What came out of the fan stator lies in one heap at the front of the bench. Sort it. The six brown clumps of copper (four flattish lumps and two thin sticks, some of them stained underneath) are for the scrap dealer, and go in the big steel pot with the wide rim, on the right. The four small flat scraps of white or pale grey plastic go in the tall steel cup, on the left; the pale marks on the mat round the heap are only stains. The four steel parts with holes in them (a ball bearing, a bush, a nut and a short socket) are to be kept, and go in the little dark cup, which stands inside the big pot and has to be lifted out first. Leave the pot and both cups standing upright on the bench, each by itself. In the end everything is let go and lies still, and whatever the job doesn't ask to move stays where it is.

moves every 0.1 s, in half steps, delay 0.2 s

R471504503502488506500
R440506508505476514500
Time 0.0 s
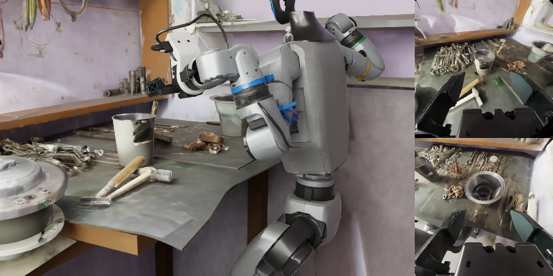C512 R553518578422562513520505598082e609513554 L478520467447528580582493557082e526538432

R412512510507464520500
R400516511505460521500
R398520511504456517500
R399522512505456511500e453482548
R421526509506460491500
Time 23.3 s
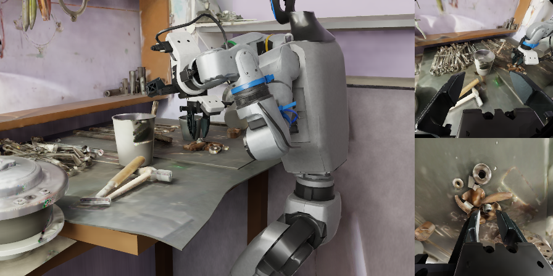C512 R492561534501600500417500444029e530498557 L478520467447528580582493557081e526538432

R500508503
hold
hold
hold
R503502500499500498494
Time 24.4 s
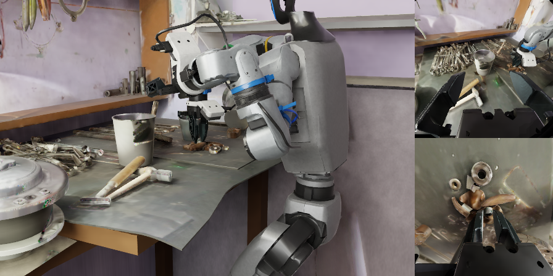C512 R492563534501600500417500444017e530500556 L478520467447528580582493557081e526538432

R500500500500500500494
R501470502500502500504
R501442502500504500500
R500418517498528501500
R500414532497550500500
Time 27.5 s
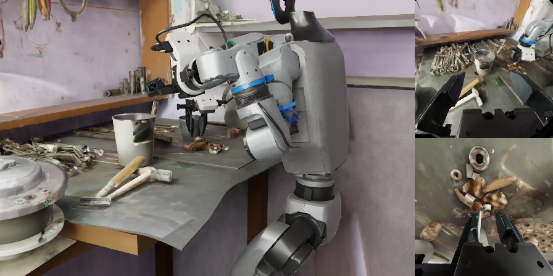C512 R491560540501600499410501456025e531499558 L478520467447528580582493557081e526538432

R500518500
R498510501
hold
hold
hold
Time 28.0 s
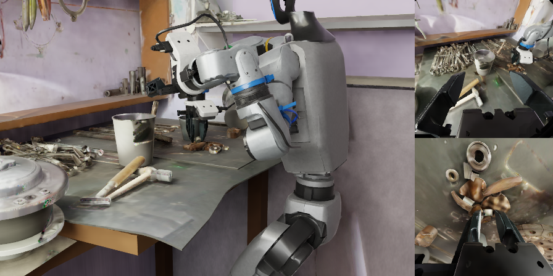C512 R491563540501600500410501456025e530501557 L478520467447528580582493557081e526538432

R500500500500502500494
R500500500500502500494
R500500500500500500488
R500500500498500501489
R500500500498500501491
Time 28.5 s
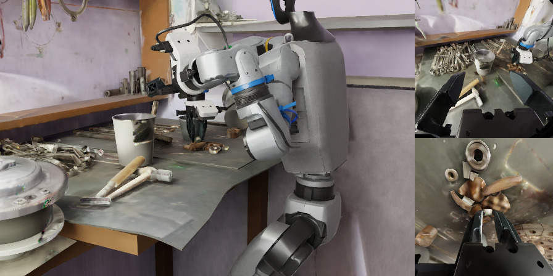C512 R491563540501600500410501456016e530501557 L478520467447528580582493557081e526538432

R500500500500500500494
R500500500500500500494
R501472502500502500504
R501446502
R502418510500516500500
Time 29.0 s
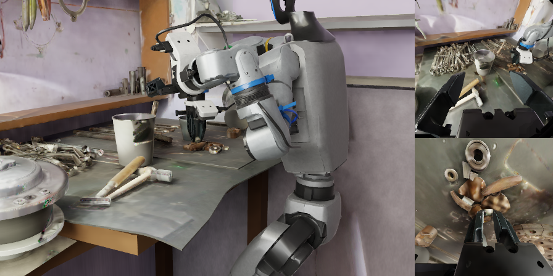C512 R491563541501600500410501456016e531499558 L478520467447528580582493557081e526538432

R504408519498530501500
R507420527497538500500
R507438527497538500500
R503464515497524500500
R501482504498512501500
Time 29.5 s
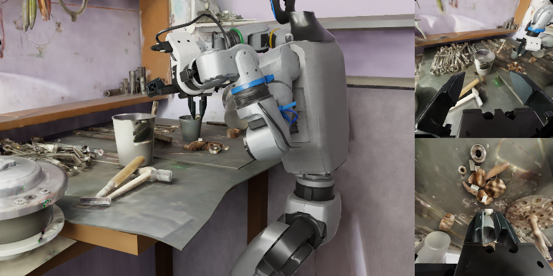C512 R491547545500600501404501473016e534492560 L478520467447528580582493557081e526538432

R500492497
R499492498
R498492497
R496492498
R497494500
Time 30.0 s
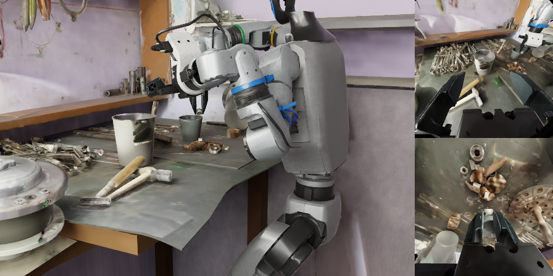C512 R492545547501600500402501480016e535490560 L478520467447528580582493557081e526538432

R497496500
hold
hold
hold
hold
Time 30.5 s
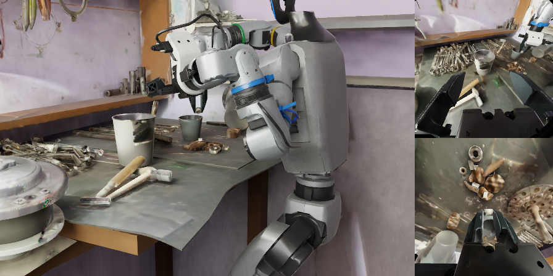C512 R492544547500600500402500481016e535490560 L478520467447528580582493557081e526538432

R493498529500520500500
R484496558500542500500
R478494587499564498500
R476496605500574497500
R482516589500562497500
R488534570502548499500
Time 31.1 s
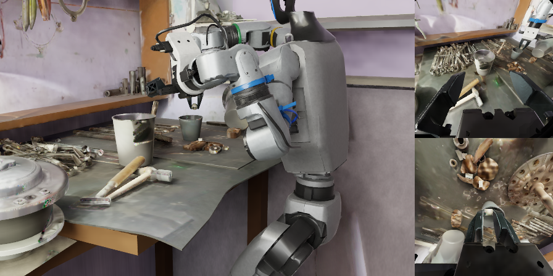C512 R488542559500600499401500512016e534492560 L478520467447528580582493557081e526538432

R497554541502526499500
R501564522502512499500
R504566512
R503564508
R503540508
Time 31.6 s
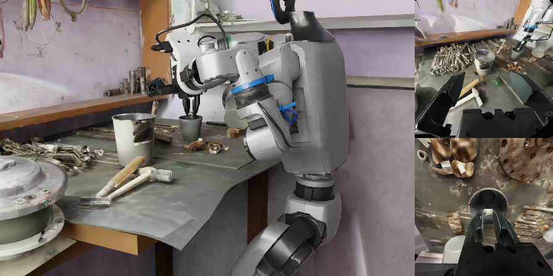C512 R486553567500600497406501533016e531499558 L478520467447528580582493557081e526538432

R503520508
R503506508506498498514
R505506507505498497506
R505508507
R503506505
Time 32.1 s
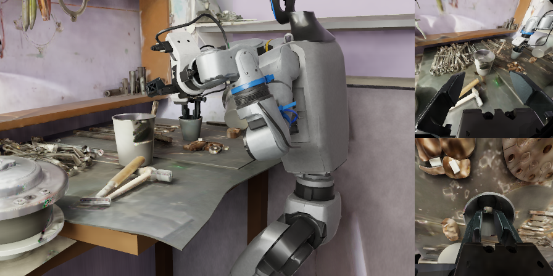C512 R486557567499600498406500533025e531502558 L478520467447528580582493557081e526538432

R503504505
R504504502
R503502500
hold
hold
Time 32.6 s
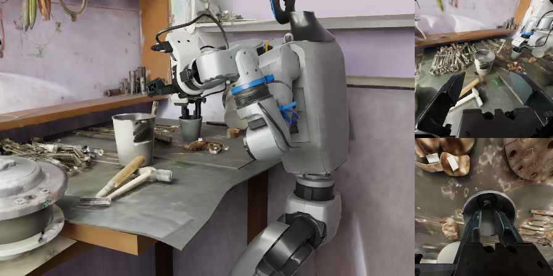C512 R486558567500600499405500532022e531502558 L478520467447528580582493557081e526538432

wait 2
R500472500
R500444500
R506424501
R512420504
R545446508
R571470514498496501500
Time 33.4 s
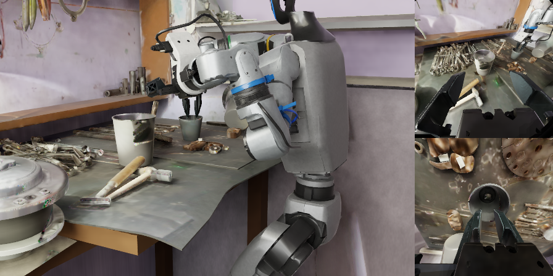C512 R488547569501600501405501532022e535497560 L478520467447528580582493557081e526538432

R600500520508494497511
R611516520518490495511
R606534519530490491523
R593542521536490489517
R557550511529492492511
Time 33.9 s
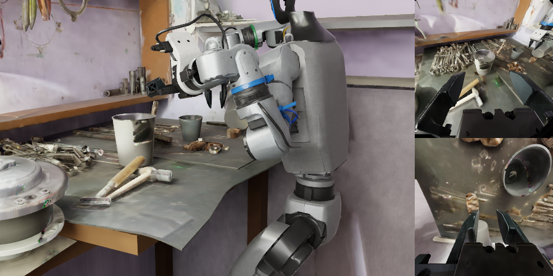C512 R510546576504599510405501532040e549490569 L478520467447528580582493557081e526538432

R531552510522496497500
R511534505512498499500
R501514502
R497502502
R496500501
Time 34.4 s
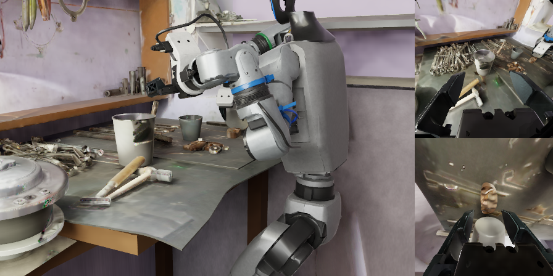C512 R518555577509597524404502529051e553490571 L478520467447528580582493557081e526538432

R496500498
hold
hold
hold
hold
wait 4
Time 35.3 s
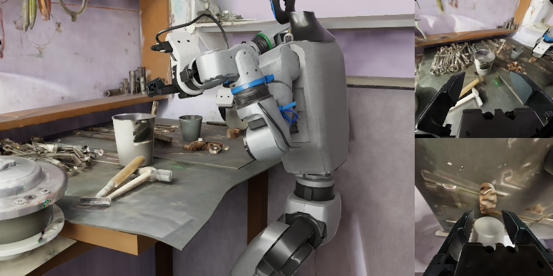C512 R518555577508597524404501528051e553491571 L478520467447528580582493557081e526538432

R498508501
R498516504
R496520505
R497512507
R498514504
R501516504
R501522504
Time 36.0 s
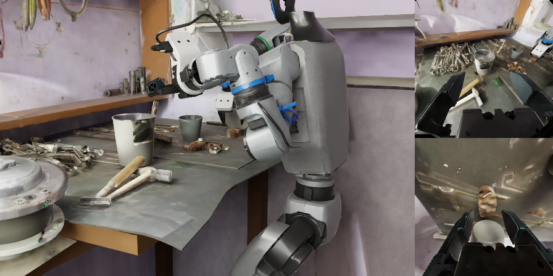C512 R517558577508597524404501528051e552493571 L478520467447528580582493557081e526538432

R502520506
R501522504
R502522506
R502522506
R502514506
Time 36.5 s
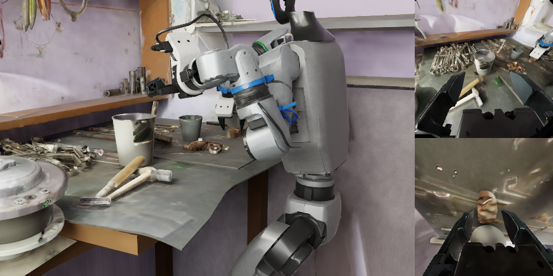C512 R517563577508597524404501527051e551495572 L478520467447528580582493557081e526538432

R502508506
R502502506
R503502505
R503500505
R502500503
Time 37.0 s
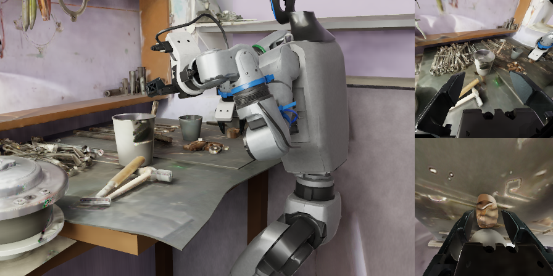C512 R517565577507597524404500528051e550497572 L478520467447528580582493557081e526538432

R502500503
R501500502500500500460
R501500502500500500460
R501500502500500500463
R501500502500500500471
R501500502500500500471
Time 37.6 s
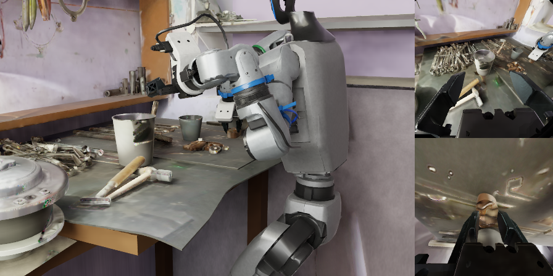C512 R517565578508597524404501528030e550497572 L478520467447528580582493557081e526538432

R501500502500500500471
R500472493
R499446484
R504448453500496500490
R509468425497490500490
